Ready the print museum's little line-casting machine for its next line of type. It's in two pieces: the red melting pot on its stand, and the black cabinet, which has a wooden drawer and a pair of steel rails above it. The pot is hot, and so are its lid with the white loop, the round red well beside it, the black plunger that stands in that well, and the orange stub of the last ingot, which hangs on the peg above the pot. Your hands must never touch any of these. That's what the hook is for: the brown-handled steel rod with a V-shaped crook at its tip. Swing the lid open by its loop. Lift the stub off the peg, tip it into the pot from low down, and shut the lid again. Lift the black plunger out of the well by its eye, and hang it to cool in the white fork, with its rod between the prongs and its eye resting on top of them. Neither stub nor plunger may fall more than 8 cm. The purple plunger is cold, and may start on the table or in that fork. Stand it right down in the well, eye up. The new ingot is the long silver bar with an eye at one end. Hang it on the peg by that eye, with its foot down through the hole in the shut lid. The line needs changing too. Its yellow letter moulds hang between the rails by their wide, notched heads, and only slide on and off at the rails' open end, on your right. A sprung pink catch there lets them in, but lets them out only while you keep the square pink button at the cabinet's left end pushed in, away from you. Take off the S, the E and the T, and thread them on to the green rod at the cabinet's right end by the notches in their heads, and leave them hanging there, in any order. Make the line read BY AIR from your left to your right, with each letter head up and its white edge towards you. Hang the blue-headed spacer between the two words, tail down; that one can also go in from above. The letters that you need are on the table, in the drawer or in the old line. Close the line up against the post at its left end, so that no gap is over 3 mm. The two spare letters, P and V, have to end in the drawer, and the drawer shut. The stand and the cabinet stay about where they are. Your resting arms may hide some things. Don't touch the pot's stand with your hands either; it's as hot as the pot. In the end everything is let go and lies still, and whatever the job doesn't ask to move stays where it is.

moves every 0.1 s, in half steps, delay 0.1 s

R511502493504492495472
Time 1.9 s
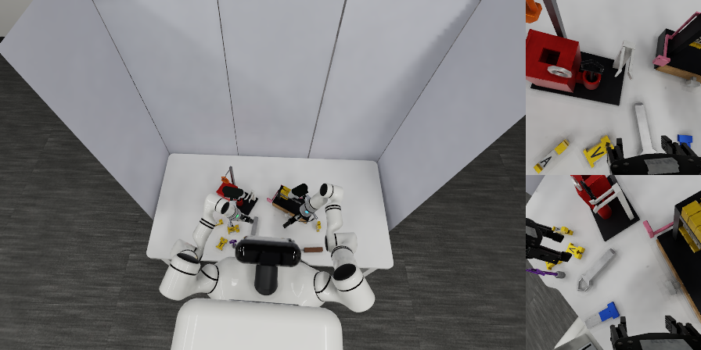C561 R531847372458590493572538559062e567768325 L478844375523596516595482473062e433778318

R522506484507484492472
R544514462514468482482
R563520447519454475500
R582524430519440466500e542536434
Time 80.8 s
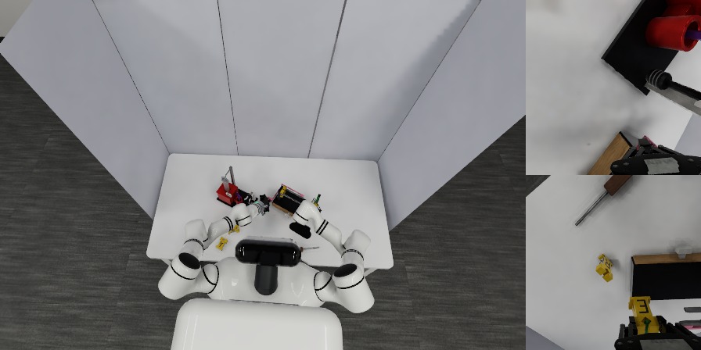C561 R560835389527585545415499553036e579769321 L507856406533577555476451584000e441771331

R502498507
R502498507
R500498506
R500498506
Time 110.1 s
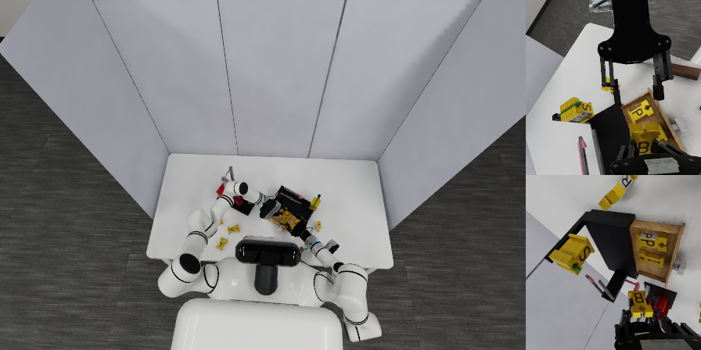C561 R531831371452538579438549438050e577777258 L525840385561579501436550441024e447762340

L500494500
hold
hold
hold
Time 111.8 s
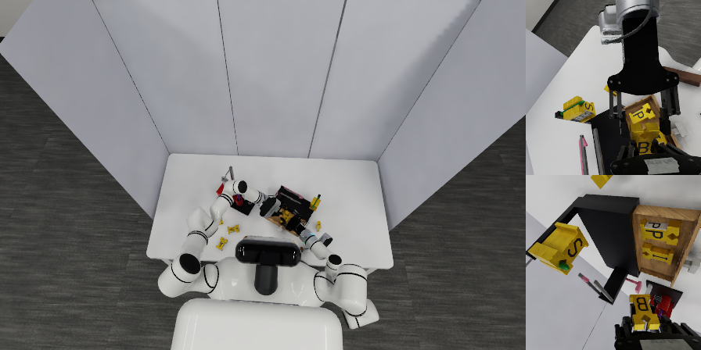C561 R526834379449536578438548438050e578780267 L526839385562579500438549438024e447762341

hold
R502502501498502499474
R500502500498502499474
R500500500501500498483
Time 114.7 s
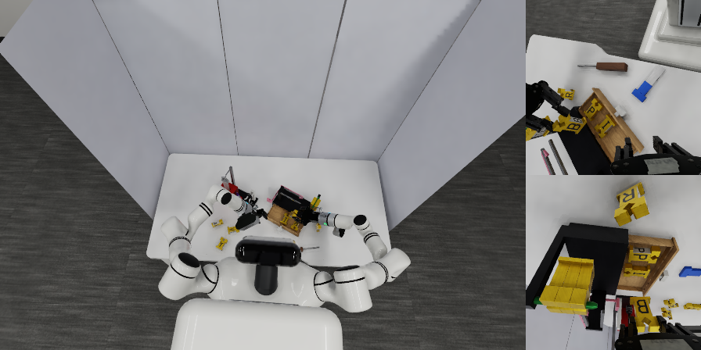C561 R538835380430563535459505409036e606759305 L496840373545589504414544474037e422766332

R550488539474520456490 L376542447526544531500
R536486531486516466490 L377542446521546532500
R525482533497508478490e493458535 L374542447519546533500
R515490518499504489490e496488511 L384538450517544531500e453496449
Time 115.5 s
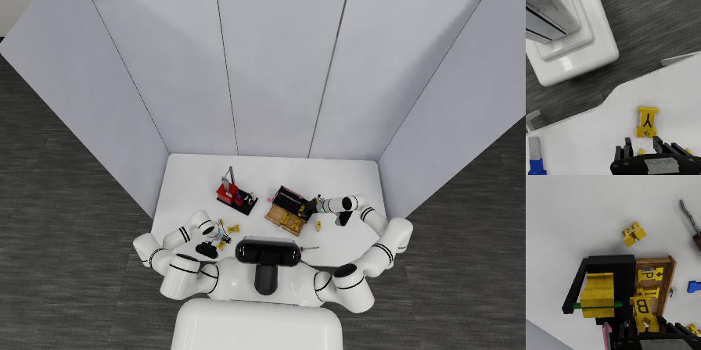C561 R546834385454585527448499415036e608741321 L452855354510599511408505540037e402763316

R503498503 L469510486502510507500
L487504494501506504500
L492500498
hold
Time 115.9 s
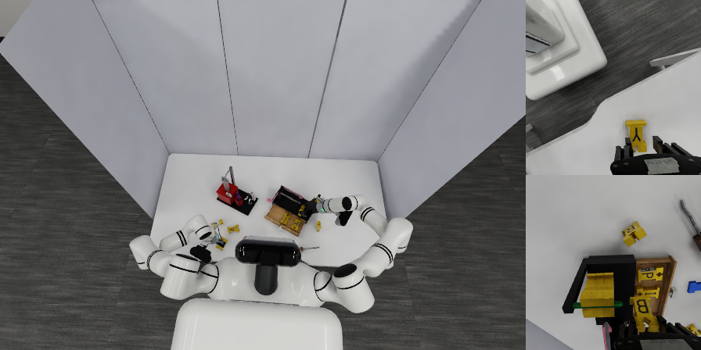C561 R546834385454585527448500415036e608740321 L447857351506599512411500546037e399762314

hold
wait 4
R506500513
R513502525
R512502535
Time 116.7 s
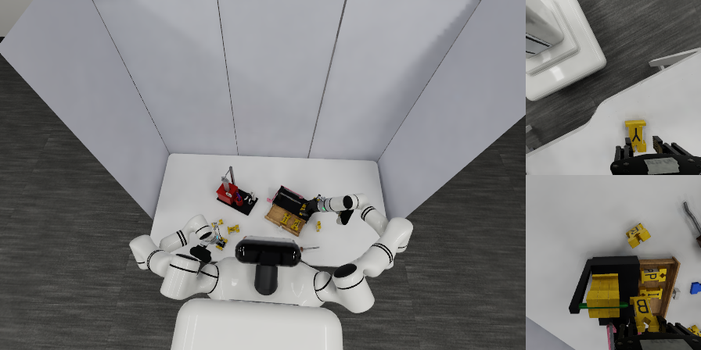C561 R549834387455585528448501415036e607741322 L447857351506599512411499546037e399762314

R508504534
R500504532
R492504525
R473502519
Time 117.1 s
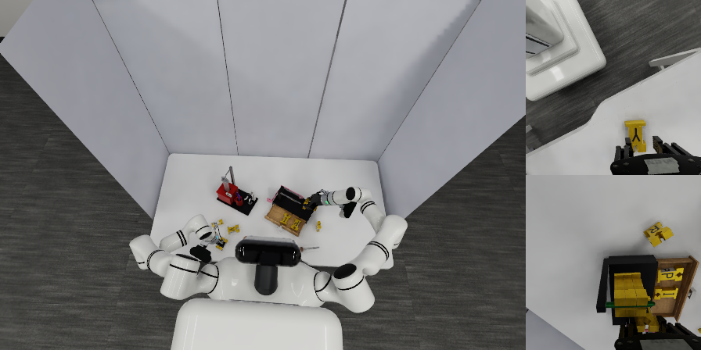C561 R552834395456585528447501415036e603742325 L447857351506599512411499546037e399762314

R463502517
R458502514
R455500517
R438494524500498506490
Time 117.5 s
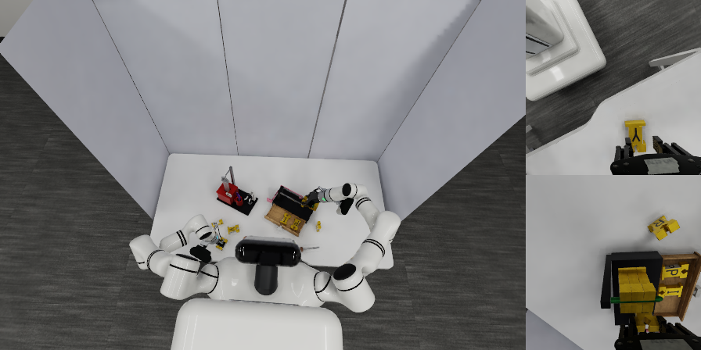C561 R550835398457586527447500415036e599743329 L447857351505599512411499546037e399762314

R428494529502498507490
R421492531502498507490
R416492532502498507490
R416494532501498504490
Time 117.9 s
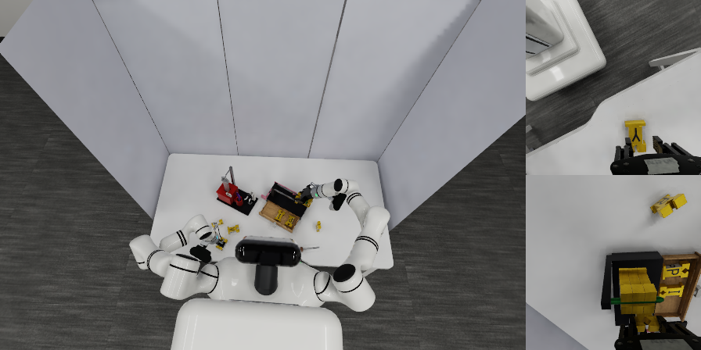C561 R542836404457586527447500415036e591744334 L447857351505599512411499546037e399762314

R417494530501498504490
R427494523502498507490
R438494516502498507490
R453496510500498506490
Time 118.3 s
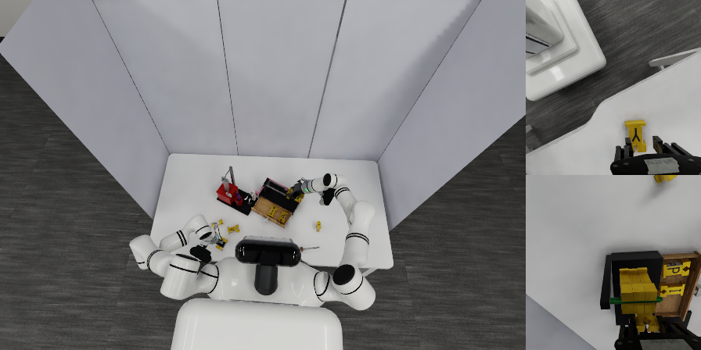C561 R533836409457586528447501415036e581745338 L447857351505599512411499546037e399762314

R451494507500496506490
R455494502500498506490
R459492497500498506490
R464494495500498506490
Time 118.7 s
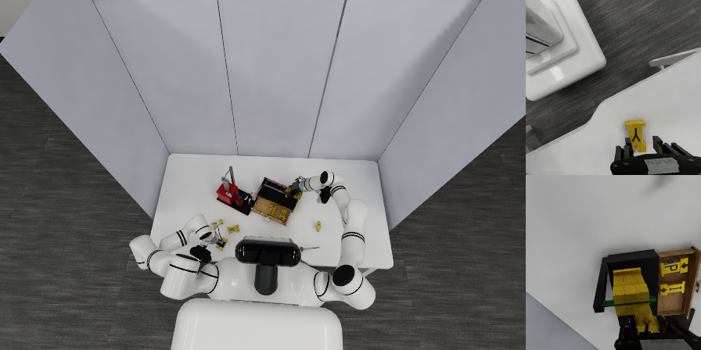C561 R531836411458586528447501416036e577745340 L447857351505599512411499546037e399762314

R464492495500496506490
R464492495499496508490
R464492495499496508490
R464492495499498508490
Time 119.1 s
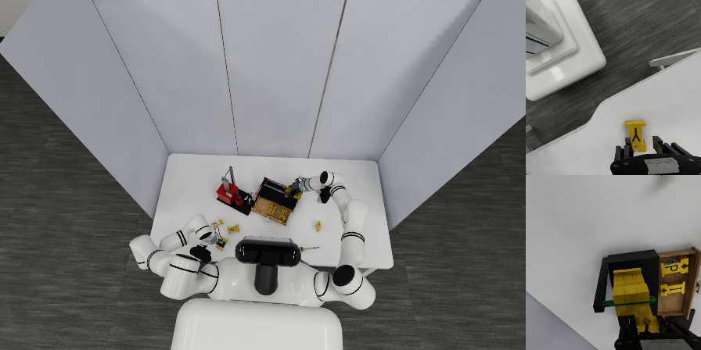C561 R531836411458586528447501415036e577745340 L447857351505599512411499546037e399762314

R464492495500498506490
R464492495500498506490
R464492495499496508490
R464492495499496508490
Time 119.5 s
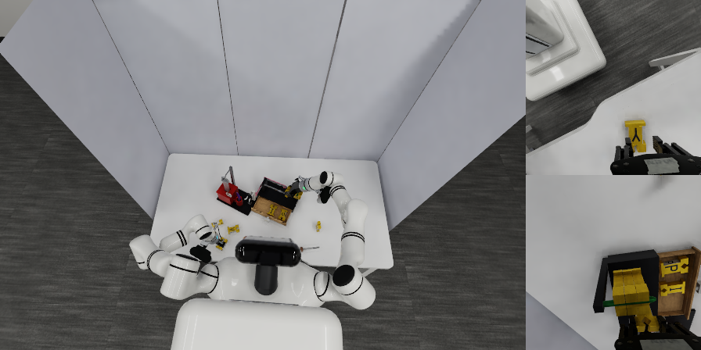C561 R531836411458586528447502415036e577745340 L447857351505599512411499546037e399762314

R464492495499498508490
R464492495500498506490
R464492495500498506490
R464492495499498508490
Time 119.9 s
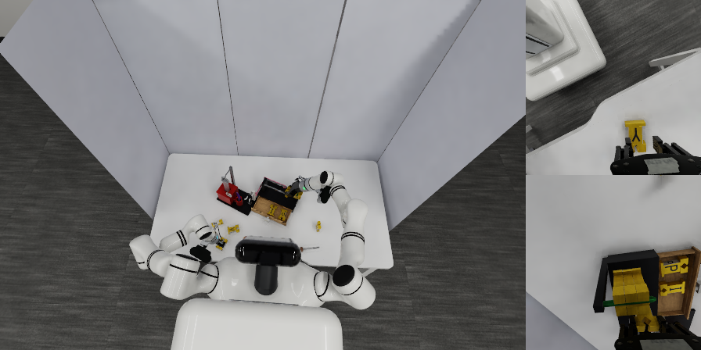C561 R531836411458586528447501415036e576745340 L447857351505599512411499546037e399762314

R464492495499498508490
R464492495499498508490
R473492493499498508490 L511496510498508499487
R480494491499498508490 L523490520496514499487
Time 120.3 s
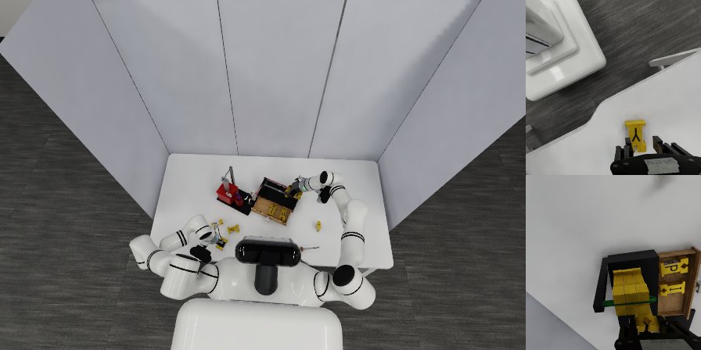C561 R531836411458586528447501415036e577745340 L447856352506599512412499547035e400762315

R490494491499498508490 L547480543497530497491
R500494487500498506490 L569472560495544496500
R504498487 L592462580500554494500
R518504491 L601458589507560492500
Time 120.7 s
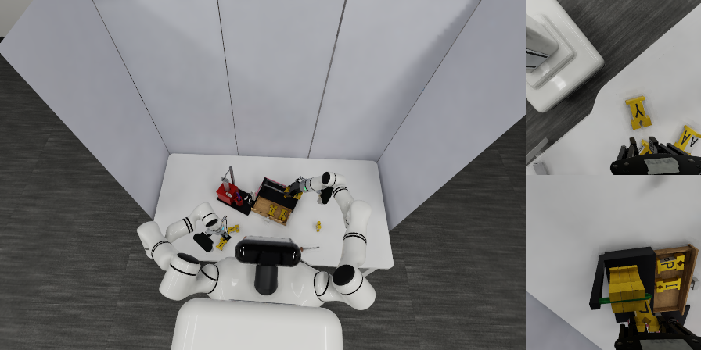C561 R530835410454585528448500415036e580745339 L457852360509599507427502569024e406759327

R507500479 L607458591515562492500
R492498466 L605460591521560492500e568488551
R487494456 L606464589531560495500e562496535
R490494453 L604466588539558498500
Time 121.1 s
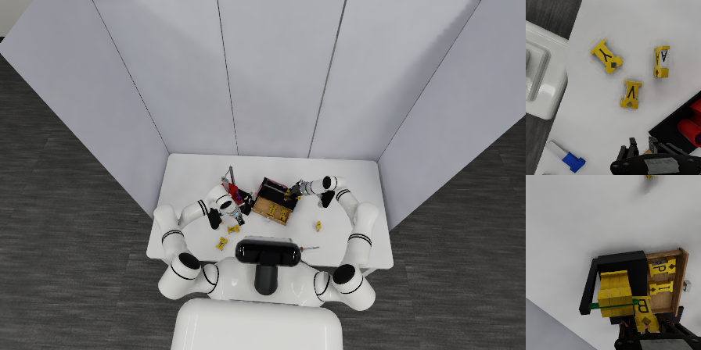C561 R529834405454585527447499415036e586744336 L477844379517598513465493594024e418754340

R512488449 L606468589548560501500
R534482448 L603468590555558505500
R572474433 L596472581558550508500
R592466418 L589474575560544511500
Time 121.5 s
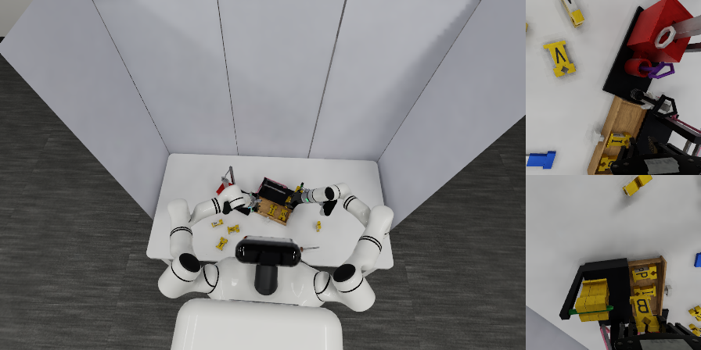C561 R531831394453584527448499414036e598740330 L497838398525589538505459591024e429754344

R608466413e595464407 L572484557551534512500
R606464412e584464397 L559486544543526510500e537534483
R593474419 L538492527529516507500e524530483
R580480429 L522498516518508504500
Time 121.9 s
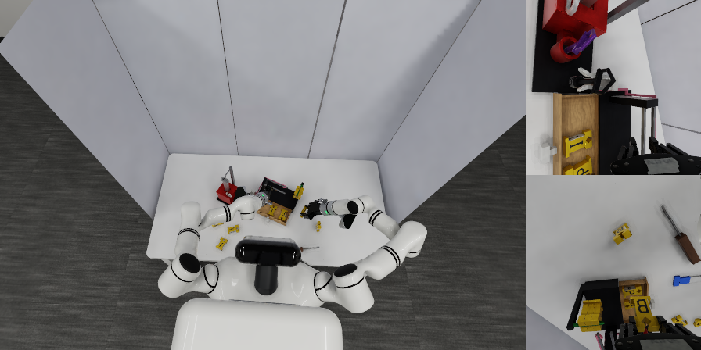C561 R549823377453584528449500414036e615733314 L510834409530574561528433568024e436758343

R550484455 L510502507508504502500
R533492469 L504504499
R515496486
R506500494
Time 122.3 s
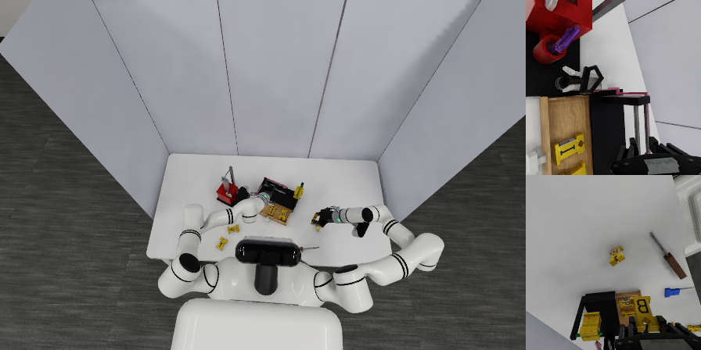C561 R559820369454584528448500415036e620728304 L512833411530571564531429564024e438760342

hold
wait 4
L506510508
L511522518
L512526521
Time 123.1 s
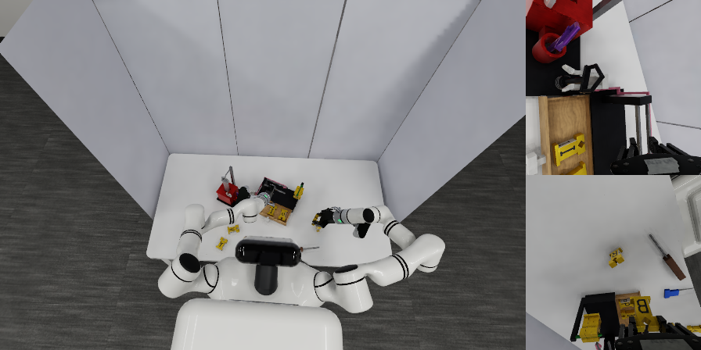C561 R559820368454585528448500415036e620727303 L512835412530571564531430564024e440760342

L513524519
L512518516
L510512514
L506504506
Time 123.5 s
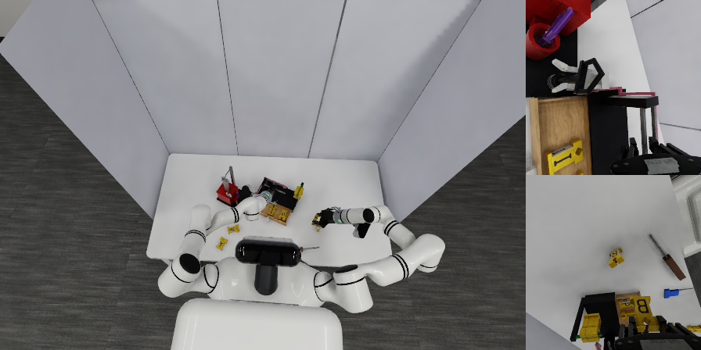C561 R559820368454585528448500415036e620727303 L514840416530571564531430564024e445761342

hold
hold
hold
L502498501501500498476
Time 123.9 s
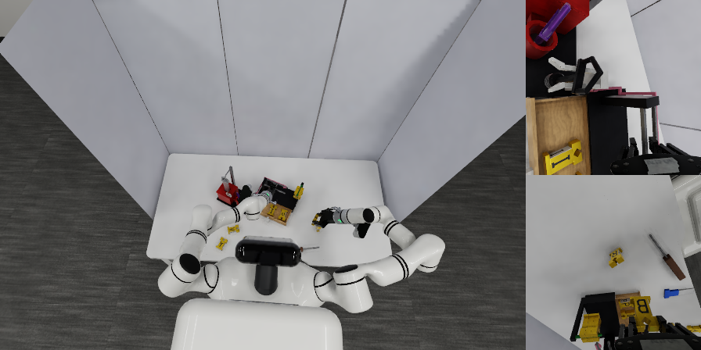C561 R559820368454585528448500415036e620727303 L514840416530571564531430564024e446761342

L502500501501500498476
L500500500500500500487
L500500500500500500492
L500500500500500500492
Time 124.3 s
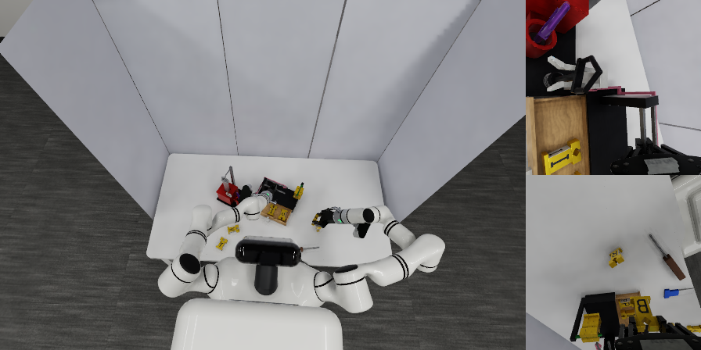C561 R559820368454585528448500415036e620727303 L515840416530571564531429564008e446761341

L500500500500500500492
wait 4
L505500497
L513500494499502497492
L521500488
L528498484497506495492
L539498477497508495492
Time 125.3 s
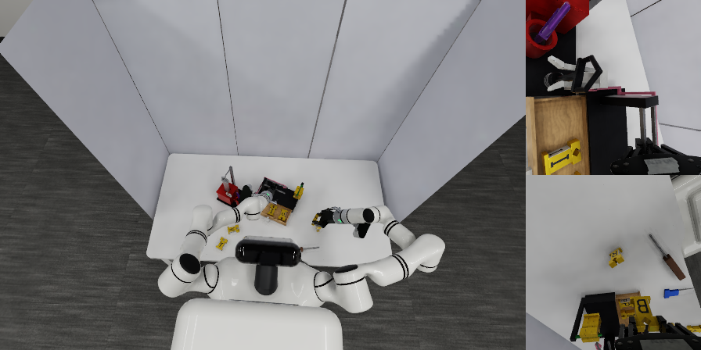C561 R559820368454585528448500415036e620727303 L515840416530571564531429564008e446761341

L549498472497508495492
L557498466499510496492
L560498463497510495492
L500500500500500500492
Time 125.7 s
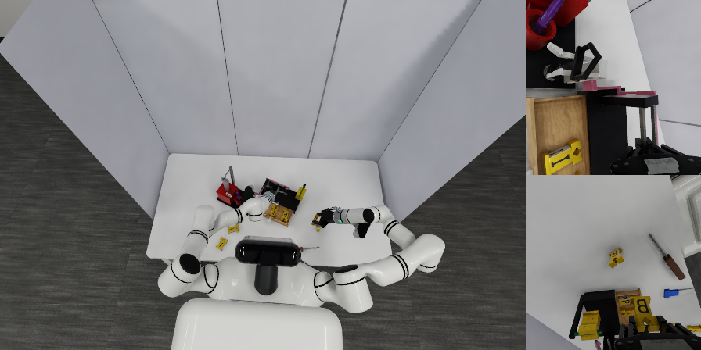C561 R559820368454585528448500415036e620727303 L517840415530571563532430564008e448761341

L500500500
hold
hold
hold
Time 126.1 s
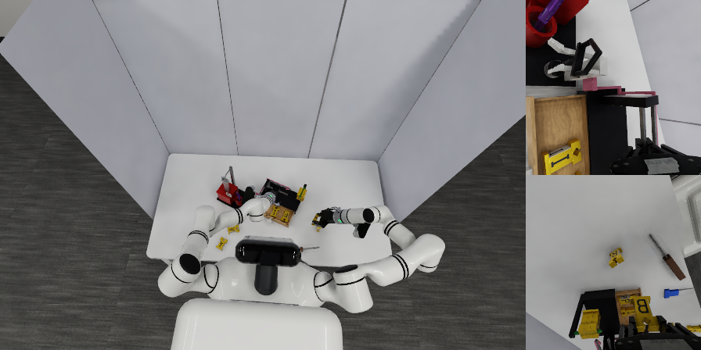C561 R559820368454585528448500415036e620727303 L518840414530571564531430564008e448761341

hold
L503498499
L506498496
L508496494
L513496492498502499492
L518496489
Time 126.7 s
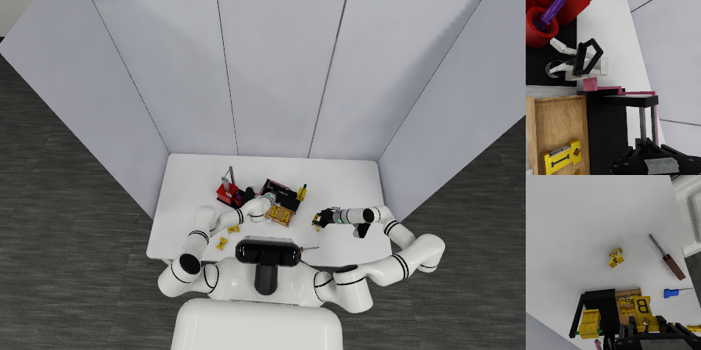C561 R559820368454585528448500415036e620727303 L518840414529571564531430564008e449761341

L525496487501506498492
L530496485501508498492e508488507
L535496482499508497492e510486509
L538494479499508496492
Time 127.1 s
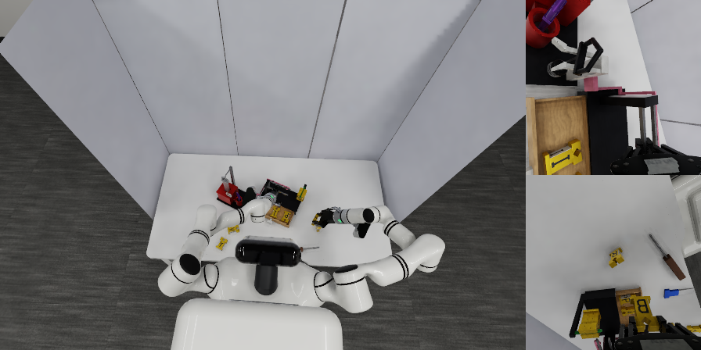C561 R559820368454585528448500415036e620727303 L519840413528572564532430564008e449760342

L539496477499508496492
L541496477499510496492
L541496476499510496492
L541494476499510496492
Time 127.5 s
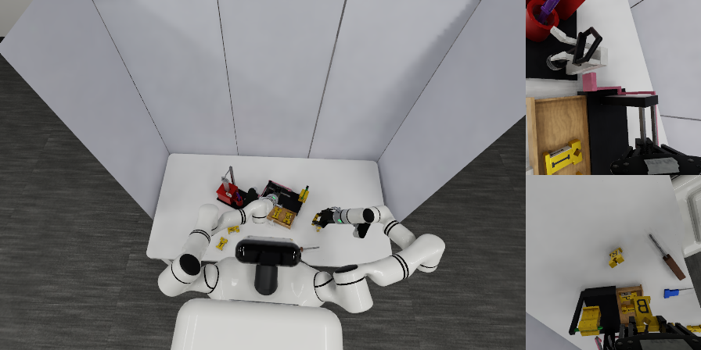C561 R559820368454585528448500415036e620727303 L521840412529572563533430564008e451760342

L544494474499510496492e515488507
L546494475499510496492e517488507
L544494474499510496492
L541496477499508496492
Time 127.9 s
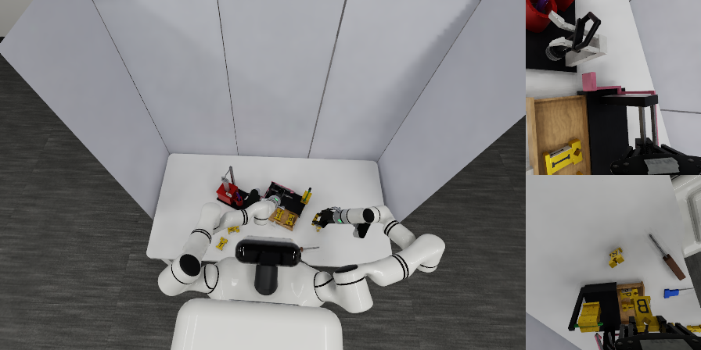C561 R559820368454585528448500415036e620727303 L524840409531572562534430563008e453758343

L538496479499508496492
L541494477499510496492
L541494476499510496492
L544494474499510496492
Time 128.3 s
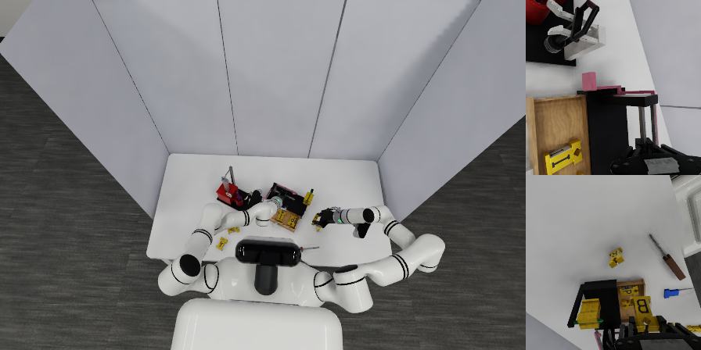C561 R559820368454585528448500415036e620727303 L527840408532572562535430563008e454758342

L541494476499510496492e515488505
L541494477499510496492e517486506
L538494479499510496492
L538494479499508496492
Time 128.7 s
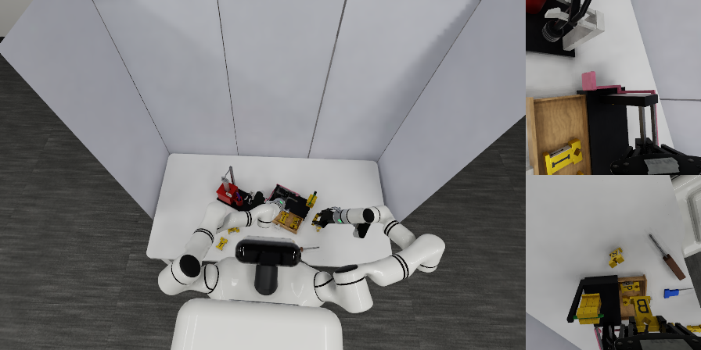C561 R559820368454585528448500415036e620727303 L530840405534572561536430562008e456757343

L538494479501508496492
L536494480499508496492
L531494483499508496492
L525494487499506496492
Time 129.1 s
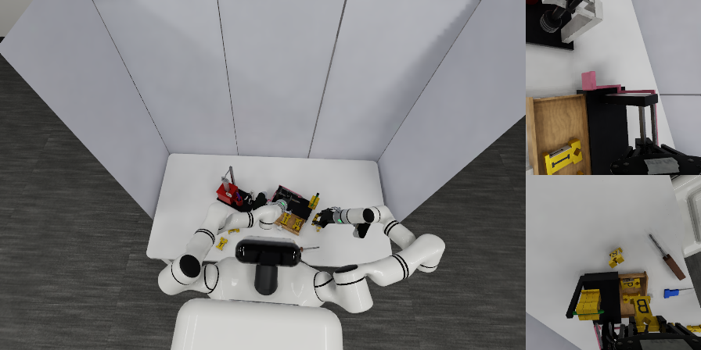C561 R559820368454585528448500415036e620727303 L533840404535572560536430562008e457757342

L523494486501506496492e509490505
L523494486501506496492e509490505
L523494488501508498492
L523494488499508497492
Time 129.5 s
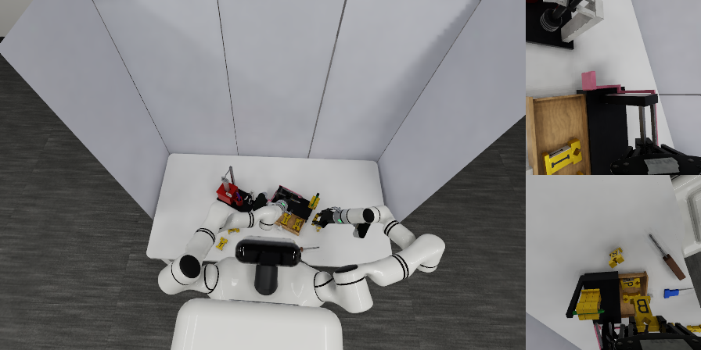C561 R559820368454585528448500415036e620727303 L533840404535571561536430561008e458756343

L523494488499506497492
L522494490499506496492
L520494490501506496492
L520494490501506496492
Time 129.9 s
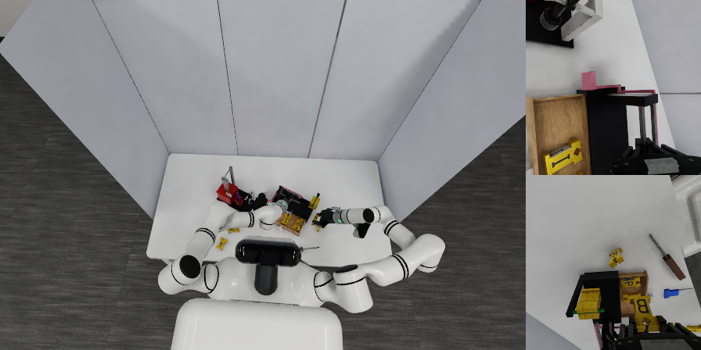C561 R559820368454585528448500415036e620727303 L534840403535572560536430562008e458756343

L520494492499506497492
L520494492499506497492
L520494492499506497492
L520494492501506496492
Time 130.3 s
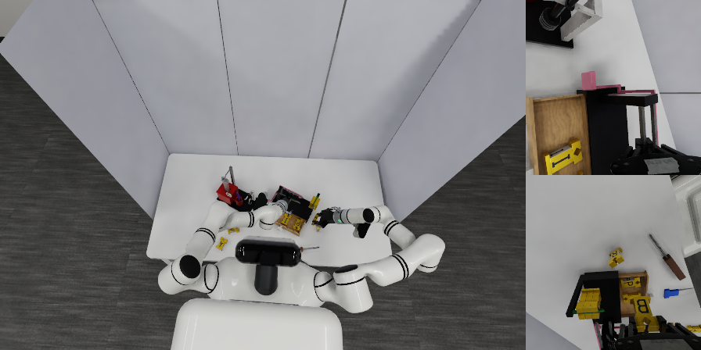C561 R559820368454585528448500415036e620727303 L534840403535572560537430562008e458755343

L520494492501504496492
L520494492
L520494492
L520494492499506497492
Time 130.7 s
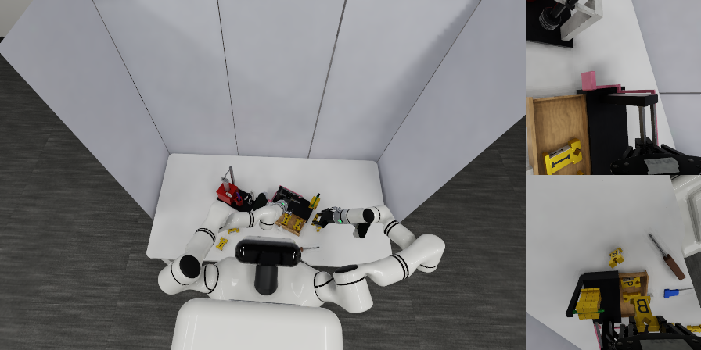C561 R559820368454585528448500415036e620727303 L534840403535572560537430561008e458756343

L520494492499506497492
L520494492499506496492
L520494492501504496492
L520494492
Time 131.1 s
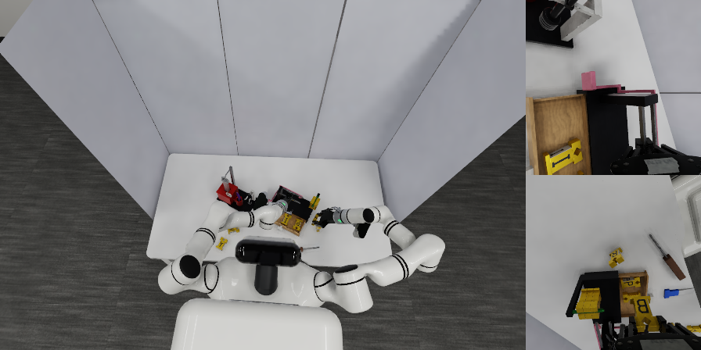C561 R559820368454585528448500415036e620727303 L534840403535572560537430562008e458755343

L518494491501506498492
L515496492
L514496494
L514496494
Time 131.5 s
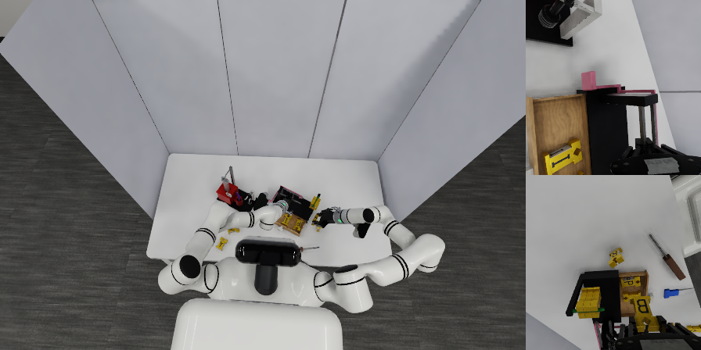C561 R559820368454585528448500415036e620728304 L534840403536572560537430561008e459756343

R492508512 L508496496
R482518524499498502490 L503498499500502500492
R459534548 L498498499500500500492
R444548564499494502490 L495500503
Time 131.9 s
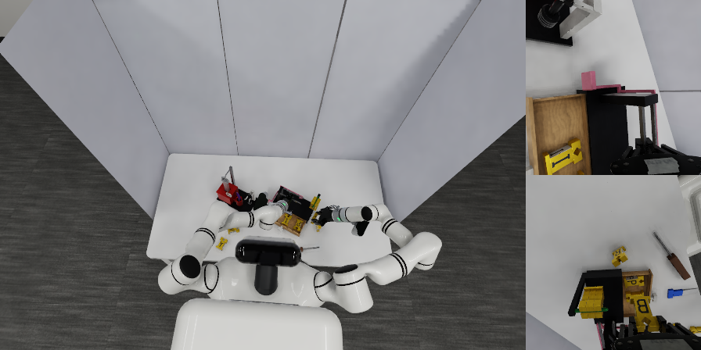C561 R558823372455585528448500415036e618731307 L534840403536572559537430561008e458755343

R439546566501492503490 L495500503500498500518
R441542559501494504490 L497500503500498500518
R457532535 L495500503499498502515
R467520519 L495500503
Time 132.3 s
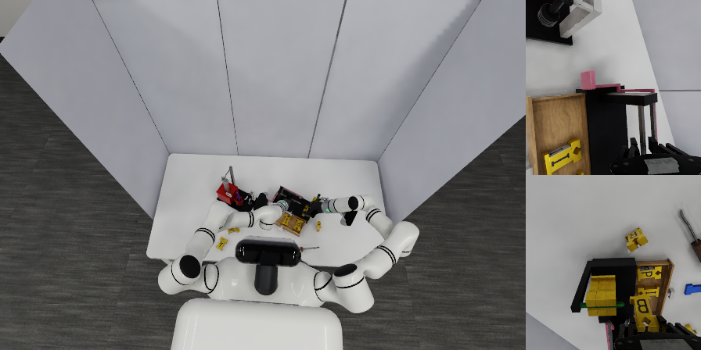C561 R549832385453584527450500413036e610740318 L535840402537572559537430561023e458755343

R483508507 L487488496
R491504501 L480478485
R494502498 L473470479
R494502498 L469470479498496499500
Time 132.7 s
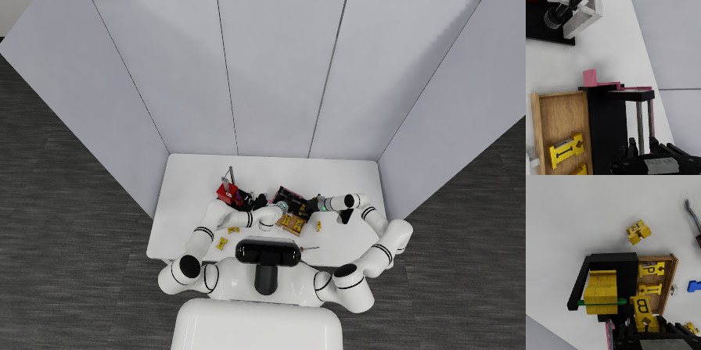C561 R547833386452584527451500413036e607742320 L534837399537572559537431562025e455754345

R494500498 L450486473489486494500
R496500499 L434502470482478492500
L406522459473464487511
L389530452463454484512
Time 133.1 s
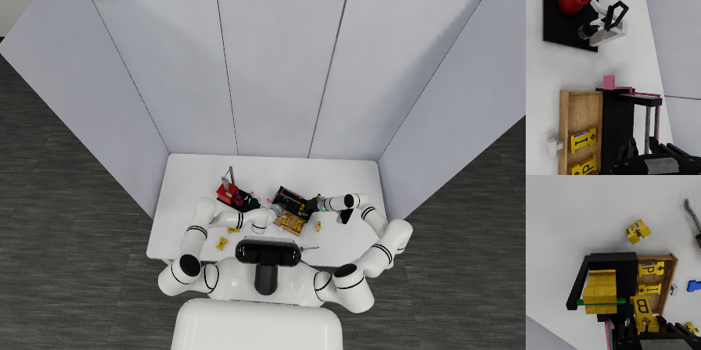C561 R546833386452584526451499413036e607742321 L524834392535575556526435572027e445755345

L375538443459450485508
L373536444461446485500e403536454
L370538439462444488500e410540441
L372538436462440488500
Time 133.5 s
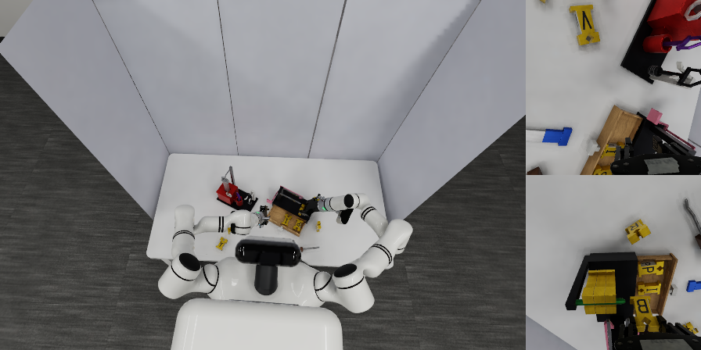C561 R546833386452584526451499413036e607742321 L502841381527585544490457590036e428760339

L372538436463440490500
L373538436465440493500
L374538434466440495500
L373538432465438497500e443516423
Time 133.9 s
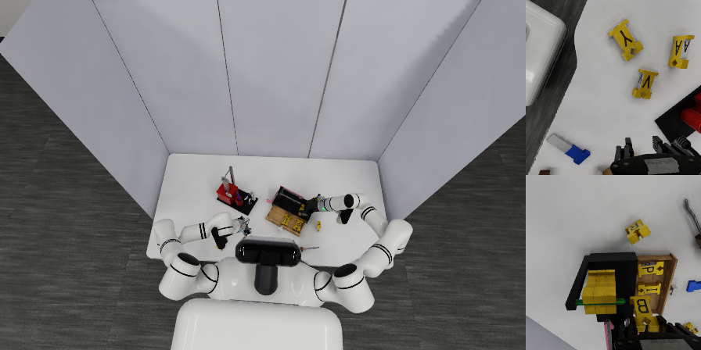C561 R546833386452584526451499413036e607742321 L478848368519593531449482584036e413764327

L380534436468442500500e455516425
L389532439472444502500
L412526448479456501500
L426522457482464503500
